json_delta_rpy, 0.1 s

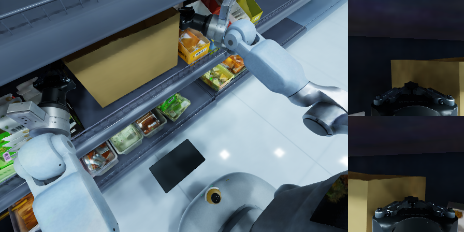R 734 -201 202, 89 45 5, 45 -89 3, 0. L 735 173 201, 89 -45 5, -45 -89 -4, 0. Camera 231 147 537, 37 -30 -88, -63 -78 0

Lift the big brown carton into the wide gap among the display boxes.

{"right": {"position": {"x": 0.4, "y": -0.4, "z": -7.7}, "rotation": {"roll": 0.0, "pitch": 0.3, "yaw": 0.3}}, "left": {"position": {"x": 0.7, "y": 0.9, "z": -8.3}, "rotation": {"roll": 0.0, "pitch": 0.6, "yaw": 0.1}}}
